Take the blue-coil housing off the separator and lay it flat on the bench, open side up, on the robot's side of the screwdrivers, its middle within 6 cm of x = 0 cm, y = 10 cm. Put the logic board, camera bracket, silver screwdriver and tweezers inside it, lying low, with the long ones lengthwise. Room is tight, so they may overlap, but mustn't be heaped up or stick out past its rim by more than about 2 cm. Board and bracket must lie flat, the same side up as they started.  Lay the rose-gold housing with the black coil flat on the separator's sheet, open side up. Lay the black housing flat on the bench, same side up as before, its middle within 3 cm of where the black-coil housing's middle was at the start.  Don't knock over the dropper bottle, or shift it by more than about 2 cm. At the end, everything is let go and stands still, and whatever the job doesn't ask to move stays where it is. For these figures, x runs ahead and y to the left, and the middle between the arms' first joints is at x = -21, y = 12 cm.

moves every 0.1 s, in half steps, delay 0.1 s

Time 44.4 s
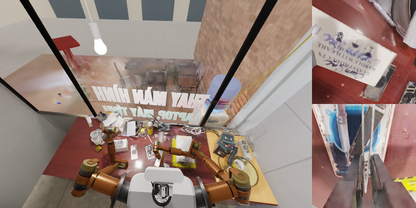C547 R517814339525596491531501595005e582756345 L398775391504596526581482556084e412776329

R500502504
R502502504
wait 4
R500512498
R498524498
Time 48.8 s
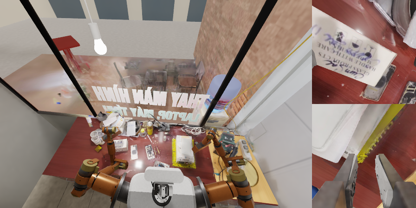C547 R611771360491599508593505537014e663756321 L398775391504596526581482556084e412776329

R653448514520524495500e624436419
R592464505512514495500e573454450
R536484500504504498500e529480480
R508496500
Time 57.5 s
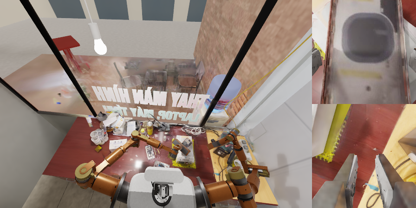C547 R628765361495599516596500529014e681748310 L569772367543582538567500425074e456718365

hold
hold
hold
hold
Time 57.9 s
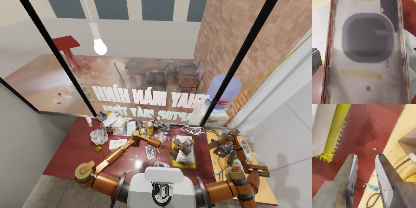C547 R628765361495599516596500529014e681748310 L569772367543582538566499425074e457717365

hold
L502510496
L504522494
L502528496
L500530500e502488504
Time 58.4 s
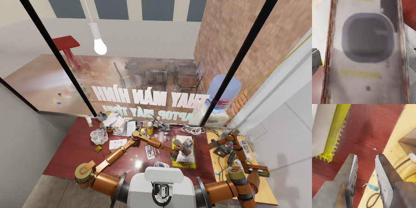C547 R628765361495599516596500529014e681748310 L569776367543582538566501425074e458717364

L500520500e504476508
L500508502
L500508502
L500506500500500500514
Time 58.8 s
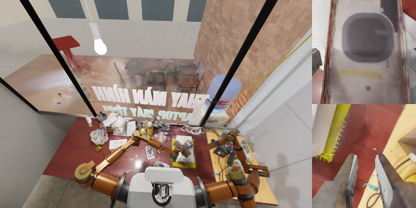C547 R628765361495599516596500529014e681748310 L570779366543582538566500425074e458716365

L500502500500500500511e502490502
L500500500500500500505e502490502
hold
hold
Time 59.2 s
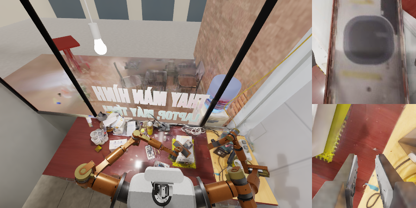C547 R628765361495599516596500529014e681748310 L570779366543582538566500425085e458714365

hold
L482468503496494502500
L466434506494488502500
L447430511490482503500
L429442514486476503500e466452538
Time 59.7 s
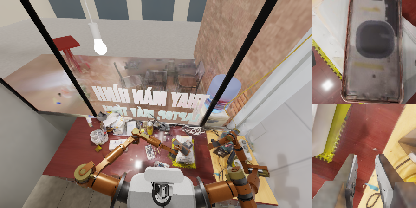C547 R628765361495599516596500529014e681748310 L563770367539584537572498430085e456710368

L454468510492484502500e479464525
L488488507
hold
hold
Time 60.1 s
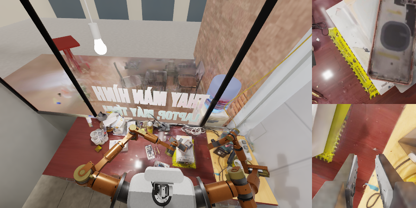C547 R628765361495599516596500529014e681748310 L557765370535586538577497437085e452706372

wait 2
L482512509494494500500e484512507
L436550535480474501500e447542517
L373598561466448502500e401578525
L315640570454428506500e359606522
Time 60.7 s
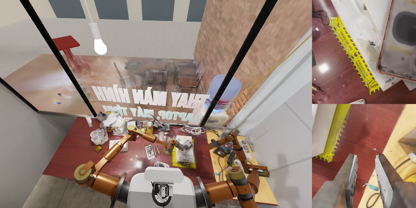C547 R628765361495599516596500529014e681748310 L545775375529590531588489453085e441715373

L275666554448418511500e334618505
L255670527451416517500e323616485
L262654499457424518500e334598469
L303622480467440518500e362574463
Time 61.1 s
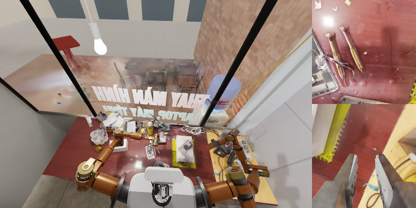C547 R628765361495599516596500529014e681748310 L496808382506600508599493514085e411734373

L373574481481462513500e414544473
L449528491492484504500e465516488
L492506496
L500500500
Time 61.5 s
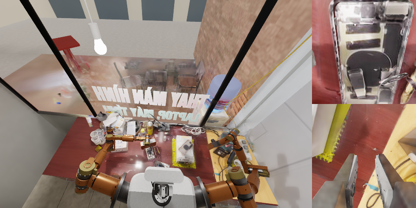C547 R628765361495599516596500529014e681748310 L479818380499600500595501531085e397742369

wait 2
L502510500
L506522500500502500500
L506526500
L500528498
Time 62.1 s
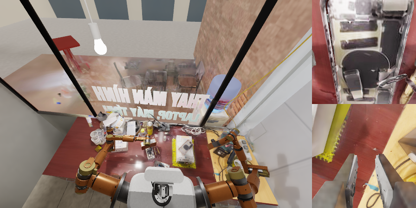C547 R628765361495599516596500529014e681748310 L480821380500600500595500531085e397743369

L500520500
L500512500
L500510500
L500506500500500500480
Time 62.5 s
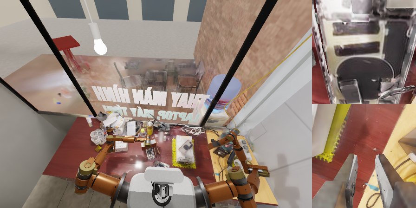C547 R628765361495599516596500529014e681748310 L480824380500600500595500531085e398744368

L500502500500500500480
L500500500500500500488
L500500500500500500488
L500500500500500500488
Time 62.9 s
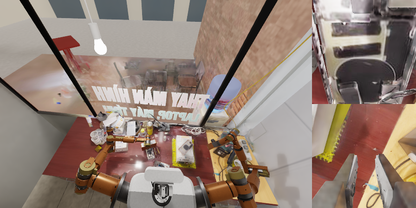C547 R628765361495599516596500529014e681748310 L480825380500600499595500531078e396743368

L486462501500506500490
L474422499500510500490
L446420501502520500490
L422434502502530500490
L446466503500518500490
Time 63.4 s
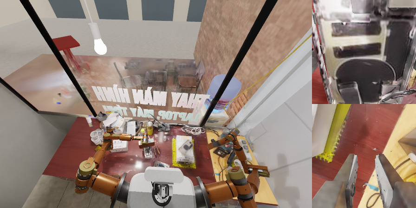C547 R628765361495599516596500529014e681748310 L471810379500600500599500515078e390739371

L484492503
hold
hold
hold
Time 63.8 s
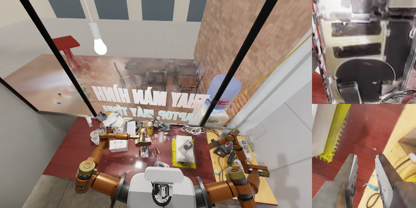C547 R628765361495599516596500529014e681748310 L468809380500600500599500514078e384737371

L498500500500504500490e500498500
L490502501500510500490e492498500
L482506501500518500490e484498497
L472512501500528500490e476498495
L464514502500534500490e468496494
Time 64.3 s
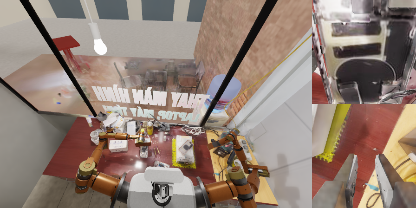C547 R628765361495599516596500529014e681748310 L465810380501600499600499497078e380736371

L458514502500540502490e464496492
L456516502502544500490e460494492
L454516500500544500490e455492490
L452516499500544502490e455492488
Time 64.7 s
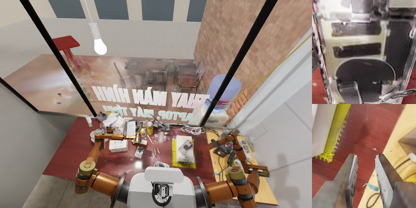C547 R628765361495599516596500529014e681748310 L457813380500600500595500469078e373735369

L454516498500544500490e457492488
L456514498500540500490e457492488
L460510498500536500490e463492490
L468508496500530500490e470494492
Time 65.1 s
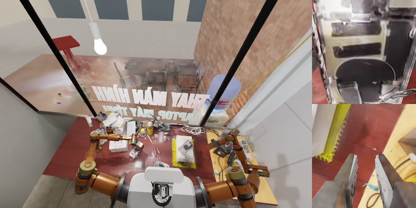C547 R628765361495599516596500529014e681748310 L448816379500600500581500441078e366734367

L474508497500522500490e478494493
L484506497500514500490e488496495
L494502498e496500498
hold
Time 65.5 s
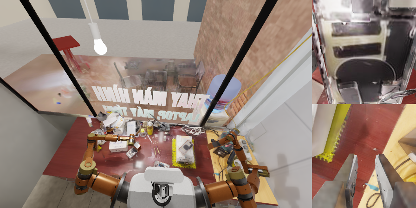C547 R628765361495599516596500529014e681748310 L445817379500600500574500433078e362733366

hold
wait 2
L498510502
L496520502
L498526500
